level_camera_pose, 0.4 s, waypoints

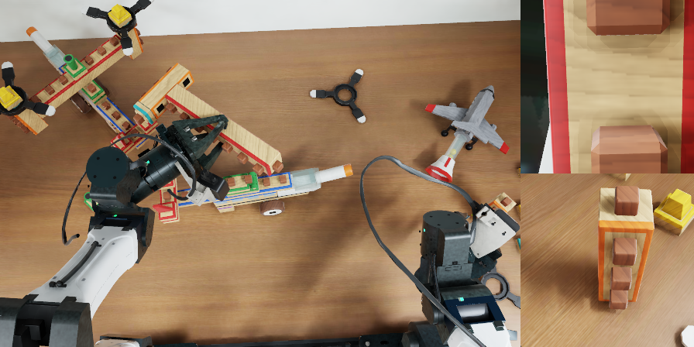R 378 758 185, 65 52 55, 65 -1 -76, 57. L -67 620 319, 82 -6 57, 12 99 -7, 32. Camera 893, -1 93 36, 100 1 0
R595689296565552555565499424057 L483655330582494557512599493032

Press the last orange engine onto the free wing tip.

R596688295569549553561500421058 L483655330582494558512599493000
